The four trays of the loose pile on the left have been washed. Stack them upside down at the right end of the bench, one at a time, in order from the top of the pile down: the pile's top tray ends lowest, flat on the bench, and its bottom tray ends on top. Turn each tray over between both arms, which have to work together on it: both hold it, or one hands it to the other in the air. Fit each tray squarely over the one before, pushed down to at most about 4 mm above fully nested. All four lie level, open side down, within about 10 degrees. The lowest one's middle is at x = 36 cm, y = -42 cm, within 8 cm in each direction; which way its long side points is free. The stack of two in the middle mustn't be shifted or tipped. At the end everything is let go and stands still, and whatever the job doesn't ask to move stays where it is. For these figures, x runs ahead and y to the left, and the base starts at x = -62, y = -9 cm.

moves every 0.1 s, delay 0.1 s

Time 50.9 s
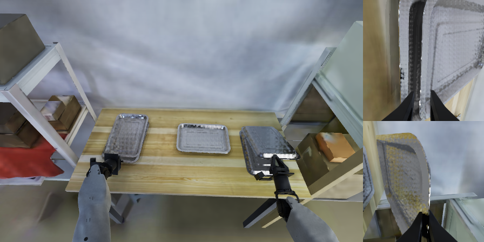C548 R609678359502485599499401485006e622640208 L420709370505567574504426567018e455650231 E500549

R500502499
R500502500
R500502500
R500502500
R500502500
R500502500
R501502500
R500502500
R500502500
R500502500
R500502500
R500502500
R500502500
R500502500
R501502500
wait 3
R501509501 L500504506
R502517501501500500494 L500506511501501500500
R502523503 L501510515
R501524503501500501494 L500512515
R500519503 L501511514
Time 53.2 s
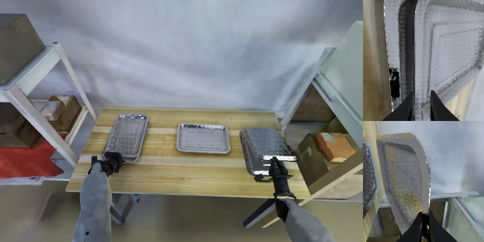C548 R610685359502483599499401483006e620641211 L420711375505566575505425566018e454648235 E500549

R500516503 L501509514
R499514502e486508504 L501508515
R499513501e486508503 L501510514
R498510497499501501528 L501511511
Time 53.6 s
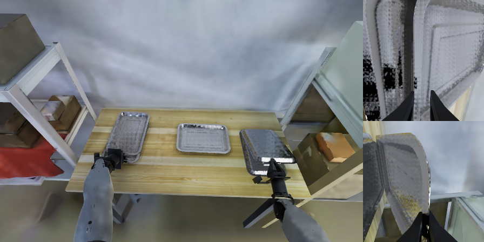C548 R611689360503482598499402482006e616643213 L420712381505565576505424564017e453647241 E500549

R497506494498500501528 L502512509
R498507495490500501522 L501511504499500500483
R500513495481500501500 L501509499499500500483
R502513493479500501500 L500504499499500499495
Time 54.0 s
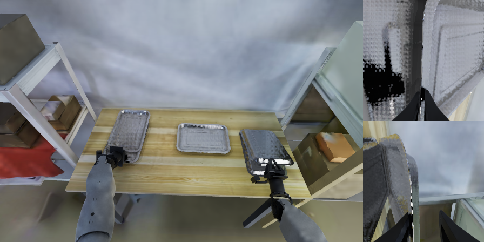C548 R608691360503490599501400490032e616643212 L421714384505565576505424565006e453645245 E500549

R504511494480500500500 L500504499499500499495
R503516494483499500500 L500504499499500500495
R501520494486499501500 L500505498
R501527493487500501500 L500495498507500499495
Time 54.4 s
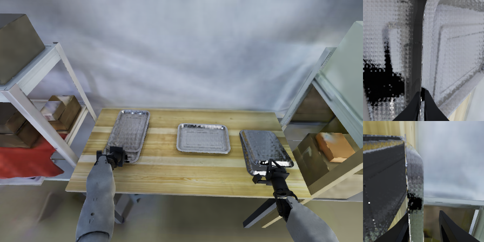C548 R610695359502517599501401517032e623640208 L421714384505565576505424565006e453646244 E500549

R500529493487500501500 L500485499514500498495
R500530494488500500500 L501480498518500498495
R502529495488500500500 L501480497518500498500
R503526495490500500500 L505478497517503501500
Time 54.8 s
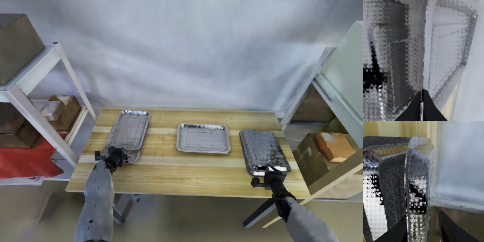C548 R609705357502532595501405532032e623639209 L421707384506548588504412548003e452647239 E500549

R503524494491500501500 L509476496514505504500
R502518489494501501500 L514475495512508507498
R502513485496501500500 L517475494510510509498
R500507481 L521471492512512512499
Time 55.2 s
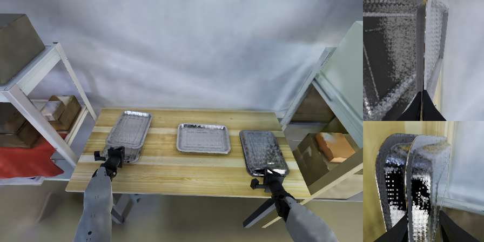C548 R609709355502538593501407538032e624639208 L426699382511534593515407533002e451649231 E500549

R501504478 L524465490515513514499e491504476
R501494478 L527462488517514514499e489504476
R501486479498500501500 L530464486518514513499
R493469483497497506500 L532465486520514513499
